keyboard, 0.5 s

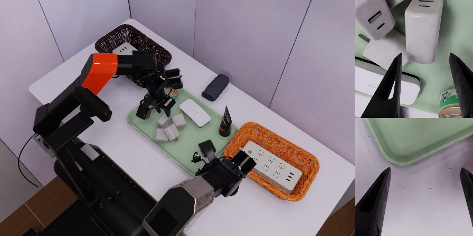R 100 1003 464, -15 74 65, 93 -12 36, 63. L -53 1050 707, 19 98 -12, -78 22 59, 43. Camera 1115, 0 84 55, 100 0 0

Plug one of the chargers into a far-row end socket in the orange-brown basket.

R> x1 L> d3 f12 s1 x1
